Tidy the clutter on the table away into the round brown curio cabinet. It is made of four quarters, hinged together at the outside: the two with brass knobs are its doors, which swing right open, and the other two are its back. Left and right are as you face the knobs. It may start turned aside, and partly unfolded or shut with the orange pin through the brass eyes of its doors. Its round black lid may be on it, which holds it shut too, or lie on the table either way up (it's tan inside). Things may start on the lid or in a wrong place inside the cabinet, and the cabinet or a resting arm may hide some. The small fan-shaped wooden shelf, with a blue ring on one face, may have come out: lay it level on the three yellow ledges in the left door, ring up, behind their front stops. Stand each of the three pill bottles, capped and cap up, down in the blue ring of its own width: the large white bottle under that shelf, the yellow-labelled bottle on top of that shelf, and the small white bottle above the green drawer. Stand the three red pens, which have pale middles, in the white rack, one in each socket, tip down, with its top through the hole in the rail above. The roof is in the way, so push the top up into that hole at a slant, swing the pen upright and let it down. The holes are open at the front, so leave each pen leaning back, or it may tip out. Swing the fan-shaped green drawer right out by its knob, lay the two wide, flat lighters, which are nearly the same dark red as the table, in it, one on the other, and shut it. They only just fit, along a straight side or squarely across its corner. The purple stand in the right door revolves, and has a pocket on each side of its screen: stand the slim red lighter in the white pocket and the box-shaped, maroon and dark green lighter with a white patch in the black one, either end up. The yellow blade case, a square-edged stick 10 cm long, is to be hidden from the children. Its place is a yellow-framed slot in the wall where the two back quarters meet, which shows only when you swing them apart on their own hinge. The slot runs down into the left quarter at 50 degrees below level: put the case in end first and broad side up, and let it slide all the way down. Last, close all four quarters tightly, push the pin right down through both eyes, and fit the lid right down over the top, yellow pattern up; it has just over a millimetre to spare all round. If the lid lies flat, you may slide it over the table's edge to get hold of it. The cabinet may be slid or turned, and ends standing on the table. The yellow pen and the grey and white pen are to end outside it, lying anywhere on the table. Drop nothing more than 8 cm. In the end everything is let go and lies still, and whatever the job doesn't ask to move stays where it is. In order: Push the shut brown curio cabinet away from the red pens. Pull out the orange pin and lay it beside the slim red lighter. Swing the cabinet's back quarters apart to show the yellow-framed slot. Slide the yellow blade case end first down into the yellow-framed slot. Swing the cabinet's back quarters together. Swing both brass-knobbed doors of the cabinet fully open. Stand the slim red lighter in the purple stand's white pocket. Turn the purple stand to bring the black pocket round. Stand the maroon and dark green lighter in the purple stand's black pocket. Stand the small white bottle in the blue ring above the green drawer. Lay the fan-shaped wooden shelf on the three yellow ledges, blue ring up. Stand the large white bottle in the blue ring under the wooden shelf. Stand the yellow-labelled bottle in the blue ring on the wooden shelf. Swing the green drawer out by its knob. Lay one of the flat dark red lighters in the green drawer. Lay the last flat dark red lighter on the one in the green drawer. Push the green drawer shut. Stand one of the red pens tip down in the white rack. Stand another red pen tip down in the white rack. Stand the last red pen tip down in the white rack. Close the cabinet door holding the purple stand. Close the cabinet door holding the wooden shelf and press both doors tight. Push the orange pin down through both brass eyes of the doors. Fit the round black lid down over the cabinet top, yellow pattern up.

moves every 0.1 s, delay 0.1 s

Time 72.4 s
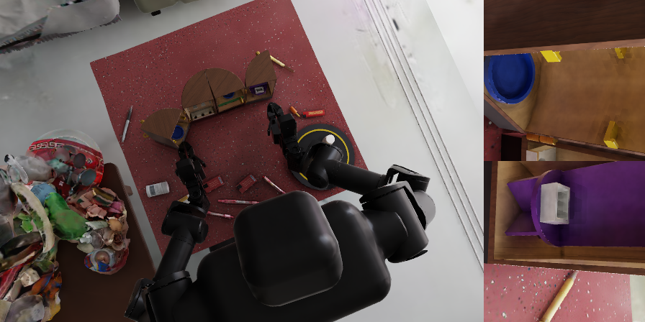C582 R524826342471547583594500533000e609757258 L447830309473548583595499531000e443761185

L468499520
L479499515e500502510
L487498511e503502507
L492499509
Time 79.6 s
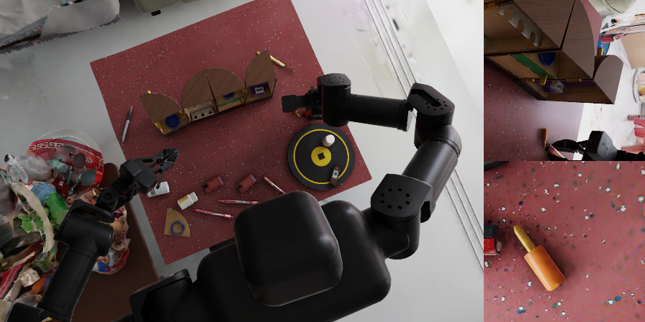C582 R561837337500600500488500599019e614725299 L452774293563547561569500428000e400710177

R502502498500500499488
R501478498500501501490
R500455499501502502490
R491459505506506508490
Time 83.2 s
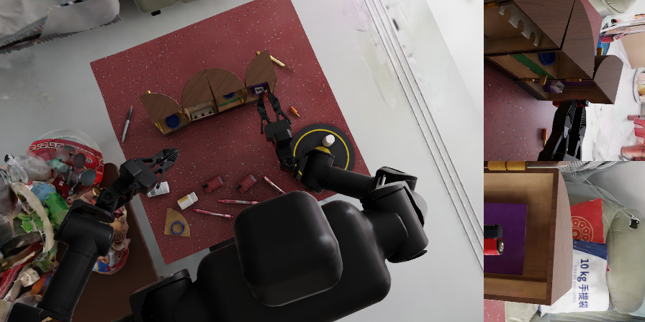C582 R517802345469505595595496531019e603760258 L452774293563547561569500428000e400710177

R497498503503505505490
R500500502502503503490e488505494
R502501502
R504503501
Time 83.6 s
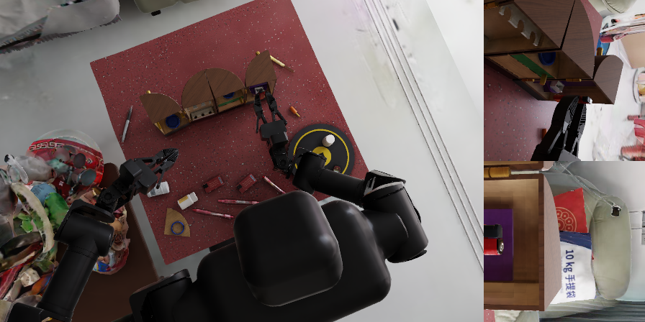C582 R515800345473499596596500527019e596762256 L452774293563547561569500428000e400710177

R502502500
R502502500
R502501500
R502501500
R502502500
R502502500
R502502500
R502501500
R502501500
R502501500
R502502500
R502502500
R502502500
R502501500
R502501509497500506490
R502500518496499512490
R503499515498500508490
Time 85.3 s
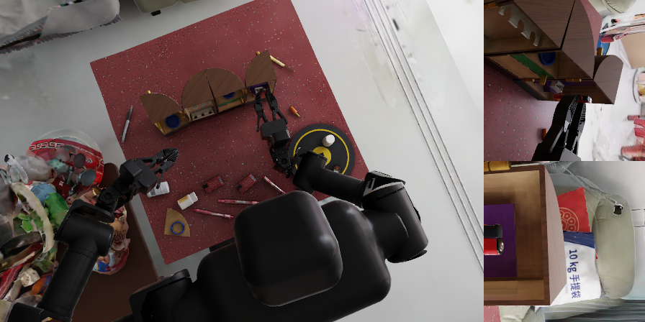C582 R515801347472500596596507528019e596762256 L452774293563547561569500428000e400710177

R503500514498500506490
R501502514497499508490
R502500514498500507490
R502503508499501503490
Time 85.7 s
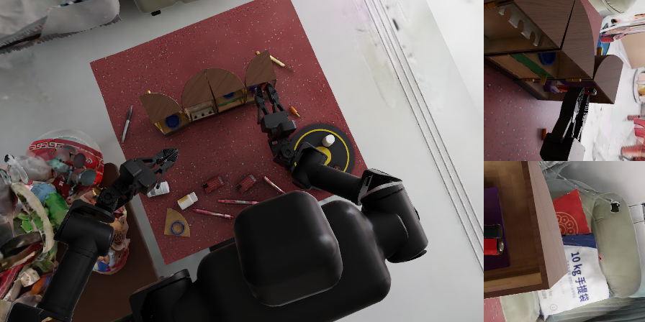C582 R516801353471501596594518529019e593763258 L452774293563547561569500428000e400710177

R502505504
R502504502
R503503502501500498490
R501503501502500495490
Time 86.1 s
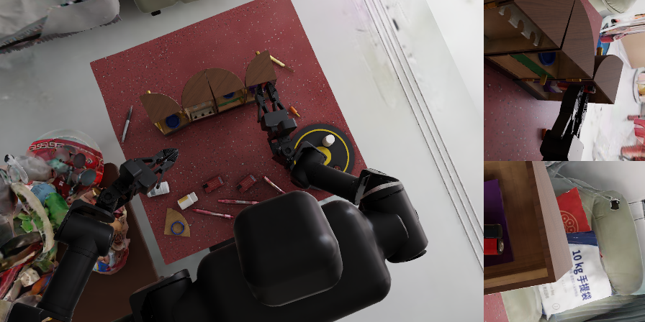C582 R516802354471501596594520528019e592763258 L452774293563547561569500428000e400710177

R499503500503500492490
R497505500503500489490
R496506499503500488490
R497505499503500489490
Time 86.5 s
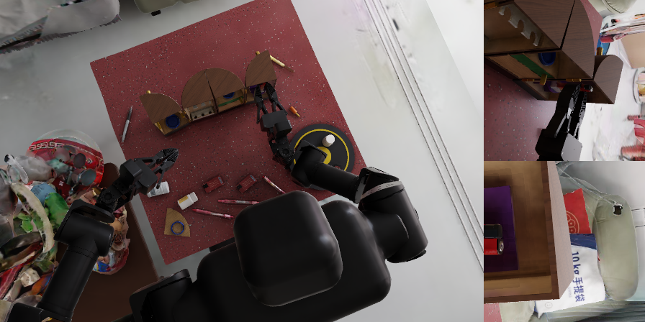C582 R515804353471500596595507529019e592763259 L452774293563547561569500428000e400710177

R499502500501500494490
R500501501
hold
hold
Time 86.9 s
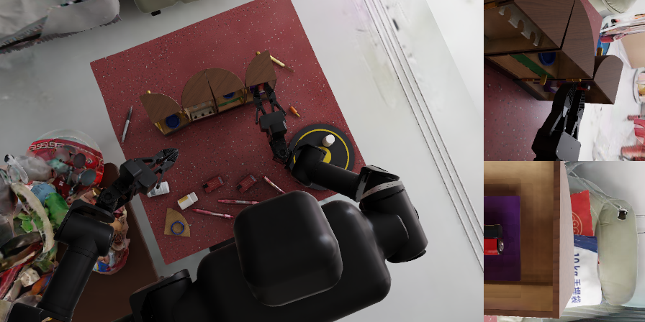C582 R514804353471501596596499529019e592763260 L452774293563547561569500428000e400710177

hold
hold
R501500500500501500514
R501500500500500500508
R500500500500500500506
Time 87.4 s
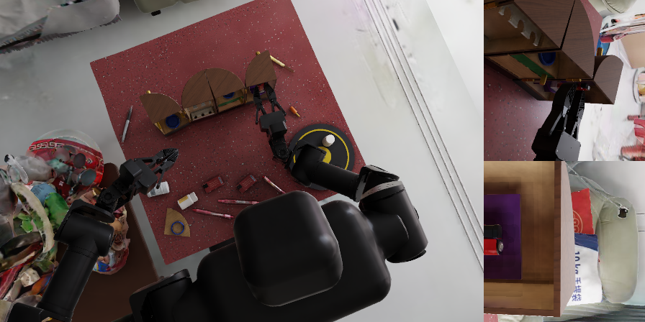C582 R514804353471501596596499529023e592763260 L452774293563547561569500428000e400710177

hold
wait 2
R503500489
R506500479
R508506471499501500500
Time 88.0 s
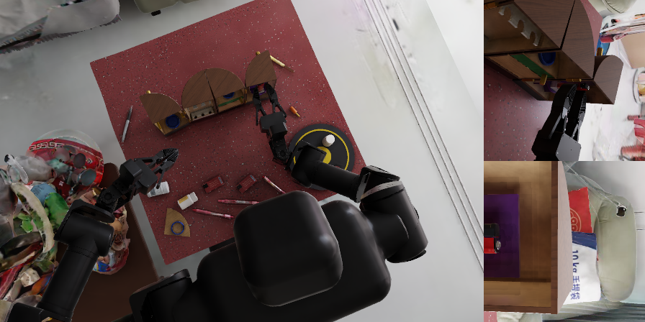C582 R515804351472500596596500528027e592763259 L452774293563547561569500428000e400710177

R509509471498502500500
R506523483495507499518
R503534495493511499518
R501531501494511499514
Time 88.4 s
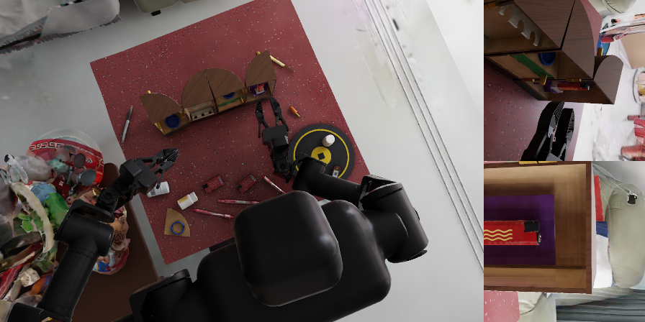C582 R518810343479505598598500521035e592764254 L452774293563547561569500428000e400710177

R502528510495511498505
R501530517494512498500
R499521515495509499500
R499509516498504500500
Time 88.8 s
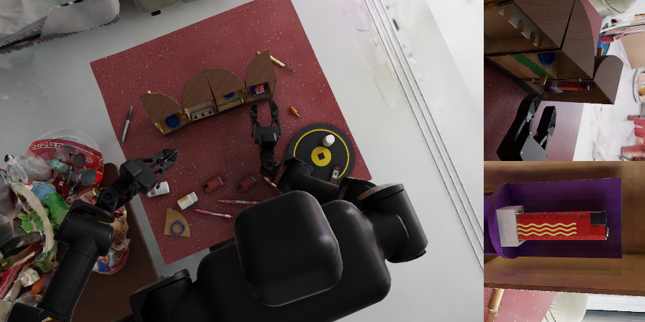C582 R517822346494514599600500506043e577765254 L452774293563547561569500428000e400710177

R500503518e489497517
R498500518e491496518
R494498515
R496499504501495499470
